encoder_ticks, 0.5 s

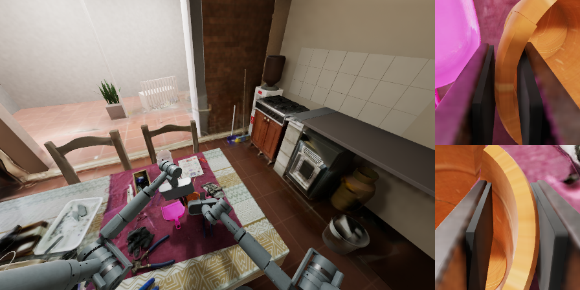R joints 132 -106 -132 -56 -9 50 43, 569 104 84, 70 26 -67, 22 -97 -14, 18. L joints -120 -95 124 -82 -15 98 -51, 540 187 97, 4 -15 -99, 25 -96 15, 10. Base. Camera 70 1 862, 80 1 -60, 1 -100 0
3551,845,542,1409,1942,2614,2534,18,684,968,3454,1111,1875,3165,1469,10,0,0,2048

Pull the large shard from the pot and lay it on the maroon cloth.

3551,845,541,1409,1941,2616,2542,0,673,988,3457,1054,1846,3218,1445,5,0,0,2048
